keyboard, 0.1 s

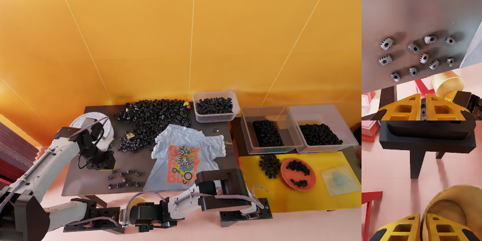R -180 889 120, -63 78 5, -7 -12 99, 5. L -283 764 288, 27 96 -5, 96 -27 -5, 3. Camera 885, 0 83 56, 100 0 0

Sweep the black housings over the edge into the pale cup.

R> f4 x5 L> x1
